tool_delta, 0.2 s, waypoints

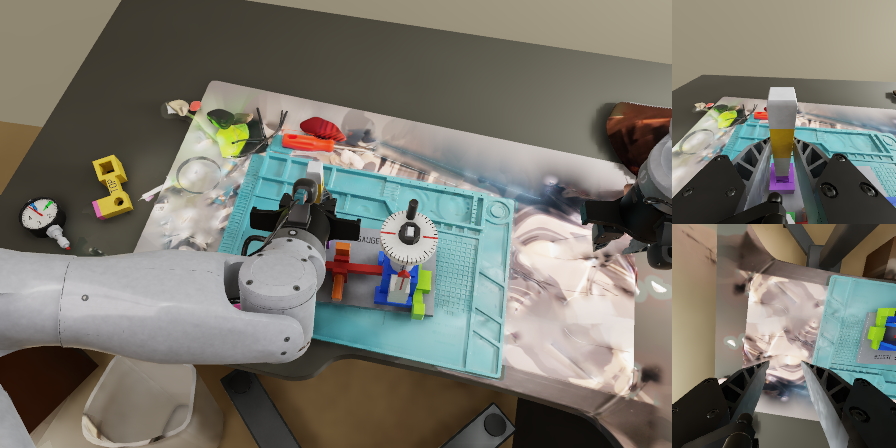R 360 621 302, 0 100 2, -100 0 10, 36. L -29 645 399, 11 49 86, 99 0 -12, 20. Camera 790, 0 88 48, 100 0 0

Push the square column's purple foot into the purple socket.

R500500500500500500501 L495500503500500500480
